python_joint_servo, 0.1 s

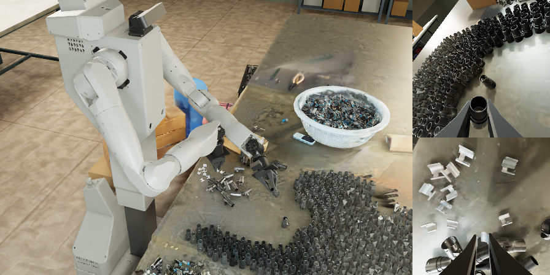R joints -45 -25 83 103 41 -30 85, 392 69 45, 2 1 -100, 69 72 2, 14. L joints 27 21 -46 -80 -9 4 23, 680 -67 114, 58 -73 -37, -76 -31 -57, 19. Camera 899 -1446 1310, -29 77 -56, 94 35 0
right.servo_j([-0.787, -0.440, 1.451, 1.795, 0.721, -0.529, 1.480])
right.gripper.move(0.014)
left.servo_j([0.474, 0.372, -0.796, -1.401, -0.154, 0.078, 0.405])
left.gripper.move(0.019)

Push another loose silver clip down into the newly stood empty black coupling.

right.servo_j([-0.784, -0.441, 1.469, 1.764, 0.690, -0.621, 1.444])
right.gripper.move(0.010)
left.gripper.move(0.016)
